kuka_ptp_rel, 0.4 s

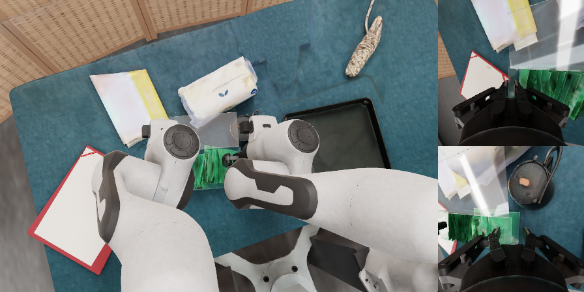R joints 42 16 -1 -141 62 167 -50, 402 59 63, 9 33 -94, -24 -91 -34, 53. L joints -30 8 30 -147 37 154 -64, 459 285 94, 8 33 -94, -25 -91 -34, 14. Camera 284 155 1022, 19 -6 -98, -32 -95 0

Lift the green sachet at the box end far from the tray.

R: PTP_REL {A1 0.01, A2 -0.10, A3 0.04, A4 -0.13, A5 0.04, A6 0.04, A7 0.00}
R: GRIP(52.7)
L: PTP_REL {A1 -0.01, A2 0.00, A3 0.02, A4 0.00, A5 -0.10, A6 -0.01, A7 0.00}
L: GRIP(14.5)
